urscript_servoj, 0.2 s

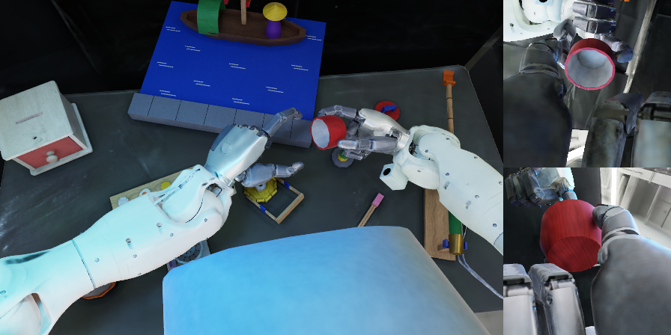R joints 43 -44 34 66 -45 37 29, 452 -139 187, -26 93 26, -84 -35 41, 59, tips -49 -62 202, -47 -133 201, -20 -77 98, -1 -80 91, 17 -86 81. L joints 63 -39 -2 94 -98 -38 -4, 447 -64 186, 22 -87 -44, 87 -3 49, 79, tips -58 55 199, -59 147 199, -20 75 101, 0 78 94, 18 84 83. Camera 173 44 791, 36 -4 -93, -11 -99 0
servoj([0.7461, -0.7758, 0.5852, 1.1565, -0.7825, 0.6509, 0.5091]) # right
rq_move(97) # right
set_thumb([-0.049, -0.062, 0.202]) # right
set_index([-0.047, -0.133, 0.201]) # right
set_middle([-0.020, -0.077, 0.098]) # right
set_ring([-0.001, -0.080, 0.091]) # right
set_little([0.017, -0.086, 0.081]) # right
servoj([1.1051, -0.6837, -0.0329, 1.6460, -1.7150, -0.6709, -0.0746]) # left
rq_move(42) # left
set_thumb([-0.058, 0.055, 0.199]) # left
set_index([-0.059, 0.147, 0.199]) # left
set_middle([-0.020, 0.075, 0.101]) # left
set_ring([0.000, 0.078, 0.094]) # left
set_little([0.018, 0.084, 0.083]) # left

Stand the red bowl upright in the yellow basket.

rq_move(212) # right
servoj([0.9782, -0.5877, 0.0582, 1.6231, -1.6698, -0.7757, -0.1058]) # left
rq_move(34) # left
